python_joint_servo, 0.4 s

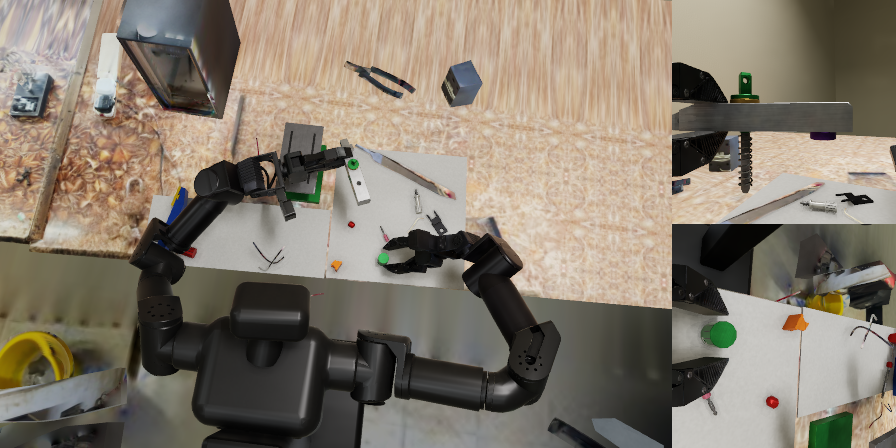R joints -17 -104 35 -120 -48 -7 59, 304 -252 50, -5 69 -72, 100 8 1, 44. L joints -44 27 -38 -99 -35 -25 -28, 520 -108 204, 39 -92 -5, 0 6 -100, 26. Camera -20 -146 1445, 28 3 -96, 13 -99 0
right.servo_j([-0.304, -1.814, 0.612, -2.089, -0.842, -0.123, 1.027])
right.gripper.move(0.044)
left.servo_j([-0.764, 0.467, -0.657, -1.735, -0.610, -0.432, -0.487])
left.gripper.move(0.026)

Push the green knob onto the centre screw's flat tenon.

right.servo_j([-0.295, -1.792, 0.604, -2.099, -0.827, -0.104, 1.018])
left.gripper.move(0.000)
